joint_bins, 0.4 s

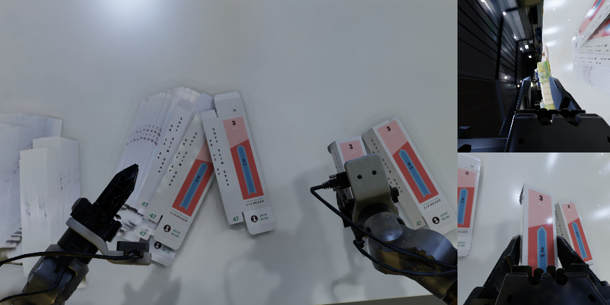R joints -28 -90 32 -40 110 34 -44, 264 -191 62, 62 2 -79, 21 -97 15, 51. L joints 4 35 29 -36 33 -36 -38, 268 140 174, 82 -58 -2, 8 15 -99, 28. Camera 102 13 916, 25 -1 -97, -3 -100 0

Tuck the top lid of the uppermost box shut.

127 128 129 128 128 128 128 123 127 129 128 127 128 128 128 85
